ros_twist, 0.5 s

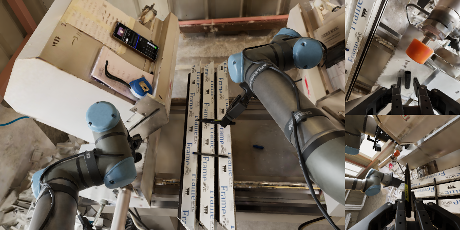R 525 -13 360, -55 62 -56, 73 3 -68, 15. L 448 309 283, 20 12 -97, -52 85 0, 31. Camera 3 9 1060, 61 16 -78, 9 -99 -13

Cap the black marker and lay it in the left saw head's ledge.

right_twist: {linear: {x: 0.000, y: 0.000, z: 0.000}, angular: {x: 0.00, y: 0.00, z: 0.00}}
right_gripper: {position: 0.000}
left_twist: {linear: {x: -0.001, y: 0.001, z: -0.006}, angular: {x: 0.00, y: 0.00, z: 0.00}}
left_gripper: {position: 0.000}
